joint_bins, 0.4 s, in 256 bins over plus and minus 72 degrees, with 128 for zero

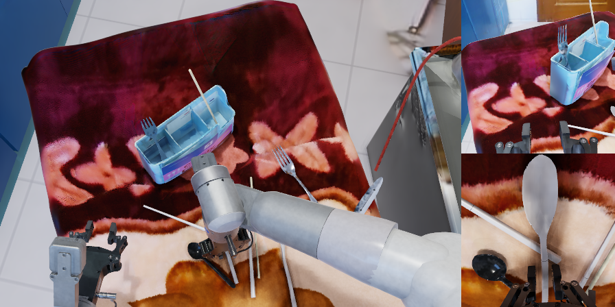R joints 51 -1 -81 -50 134 44 -70, 381 34 20, -10 -2 -99, 15 -99 0, 17. L joints -2 68 52 -114 -57 -8 27, 418 232 174, 87 -24 -43, -26 -96 0, 31. Camera 177 63 1097, 34 -6 -94, -18 -98 0

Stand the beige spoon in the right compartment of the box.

128 128 128 129 127 129 129 0 128 128 128 128 128 128 128 115
